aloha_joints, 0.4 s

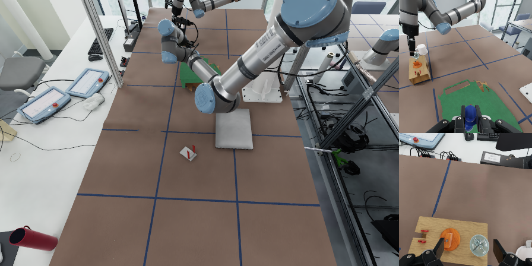R joints 67 -76 85 -55 118 37, 666 -551 148, 38 4 -93, 11 -99 0, 88. L joints -46 -145 -71 -143 -151 17, 493 -66 289, -27 -66 -70, -92 39 0, 22. Camera 378 1109 1013, 2 -58 -82, -100 -4 -1
[-0.809, -2.538, -1.242, -2.490, -2.643, 0.291, 0.25, 1.168, -1.323, 1.485, -0.960, 2.062, 0.647, 1.00]

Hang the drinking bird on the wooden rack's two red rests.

[-0.809, -2.538, -1.244, -2.490, -2.643, 0.291, 0.00, 0.938, -1.313, 1.551, -0.587, 1.866, 0.549, 1.00]
